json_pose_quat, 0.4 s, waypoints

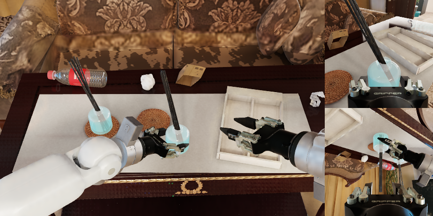R 548 -138 263, 69 59 -41, -64 77 3, 43. L 676 -26 59, 59 -63 -51, -73 -69 0, 68. Camera 8 -3 886, 69 2 -72, 1 -100 -2
{"right": {"position": [0.548, -0.138, 0.263], "rotation": [0.506, -0.277, 0.792, 0.198], "gripper": 0.043}, "left": {"position": [0.676, -0.026, 0.059], "rotation": [0.196, 0.797, -0.343, 0.456], "gripper": 0.068}}

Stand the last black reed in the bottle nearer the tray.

{"right": {"position": [0.524, -0.159, 0.267], "rotation": [0.508, -0.276, 0.791, 0.199], "gripper": 0.050}, "left": {"position": [0.726, 0.004, 0.059], "rotation": [0.155, 0.823, -0.272, 0.474], "gripper": 0.058}}
